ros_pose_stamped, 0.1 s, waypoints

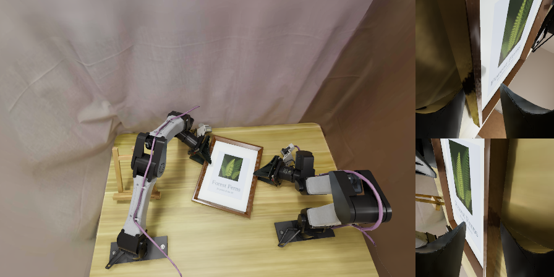R 231 -186 29, 53 70 -48, -19 -45 -87, 41. L 318 24 26, -44 -68 -58, -20 -56 81, 41. Camera -93 43 917, 51 -3 -86, -11 -99 -3
right_pose: {position: {x: 0.2306, y: -0.1858, z: 0.0285}, orientation: {x: -0.830, y: 0.224, z: -0.195, w: 0.472}}
right_gripper: {position: 0.0415}
left_pose: {position: {x: 0.3184, y: 0.0244, z: 0.0260}, orientation: {x: 0.869, y: -0.192, z: -0.156, w: 0.429}}
left_gripper: {position: 0.0413}

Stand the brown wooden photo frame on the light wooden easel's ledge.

right_pose: {position: {x: 0.2310, y: -0.1819, z: 0.0205}, orientation: {x: -0.838, y: 0.234, z: -0.185, w: 0.457}}
right_gripper: {position: 0.0420}
left_pose: {position: {x: 0.3099, y: 0.0226, z: 0.0220}, orientation: {x: 0.871, y: -0.207, z: -0.157, w: 0.416}}
left_gripper: {position: 0.0418}
